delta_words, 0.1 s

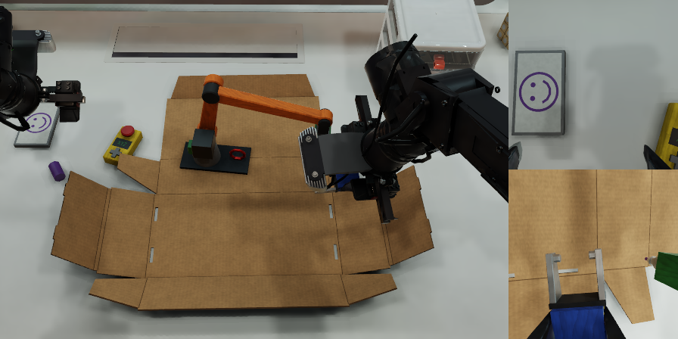R 127 594 405, -30 92 26, -11 -30 95, 30. L -330 599 536, 0 86 52, 100 1 -1, 81. Camera 698, 0 82 58, 100 0 0

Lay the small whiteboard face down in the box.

R left 33 down 25 near 39 tipnear 11 ccw 21 tipright 3 close 13 L left 53 down 23 away 7 tipnear 12 cw 1 open 1
